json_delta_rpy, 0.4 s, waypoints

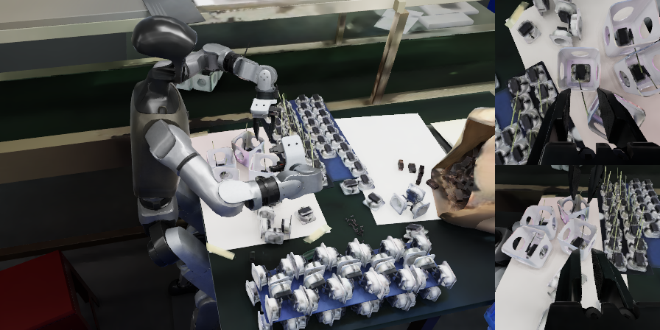R 286 -108 159, -9 87 -49, 100 9 -2, 11. L 269 28 143, -13 -47 -88, -91 40 -8, 29. Camera 21 -893 933, 16 71 -69, 98 -21 1

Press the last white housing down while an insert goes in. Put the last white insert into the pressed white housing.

{"right": {"position": {"x": 1.3, "y": 0.9, "z": 4.7}, "rotation": {"roll": 1.4, "pitch": -0.9, "yaw": -0.1}, "grip": 0.13}, "left": {"position": {"x": -1.0, "y": -0.9, "z": 1.3}, "rotation": {"roll": -0.5, "pitch": 0.0, "yaw": -0.1}, "grip": 0.34}}
